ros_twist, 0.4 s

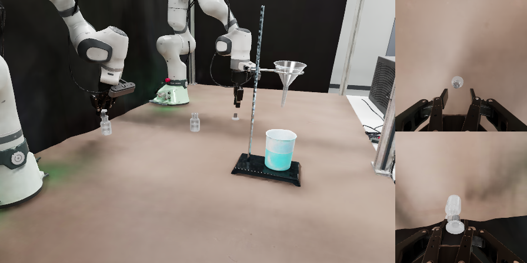R -63 -72 110, -40 5 -91, -16 -99 1, 39. L 418 349 85, -3 2 -100, 38 -92 -3, 50. Camera 712 -914 430, -35 87 -36, 93 37 0

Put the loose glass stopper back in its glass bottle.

right_twist: {linear: {x: -0.002, y: 0.004, z: 0.017}, angular: {x: 0.00, y: 0.00, z: 0.00}}
right_gripper: {position: 0.000}
left_twist: {linear: {x: -0.005, y: 0.010, z: -0.036}, angular: {x: 0.00, y: -0.04, z: -0.04}}
left_gripper: {position: 0.050}
